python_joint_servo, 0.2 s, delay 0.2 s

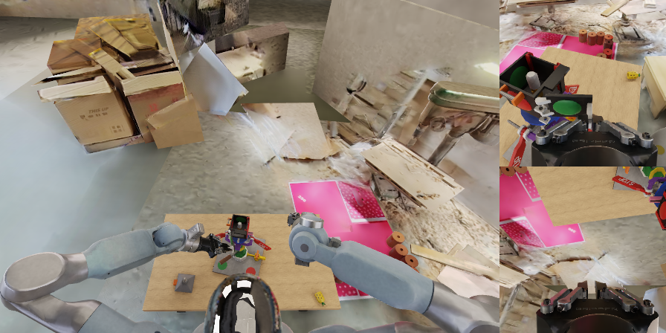R joints -62 -43 74 131 5 10 -68, 420 -204 900, 70 -15 -70, 19 98 -2, 12. L joints 99 35 -59 -123 -86 14 21, 390 52 677, 18 -68 -71, -96 -27 1, 7. Camera -59 1 1676, 68 -3 -74, -1 -100 2
right.servo_j([-1.087, -0.759, 1.288, 2.290, 0.088, 0.181, -1.195])
right.gripper.move(0.012)
left.servo_j([1.720, 0.613, -1.021, -2.144, -1.507, 0.242, 0.365])
left.gripper.move(0.007)

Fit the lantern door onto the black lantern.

left.servo_j([1.744, 0.617, -1.016, -2.141, -1.493, 0.226, 0.354])
left.gripper.move(0.000)
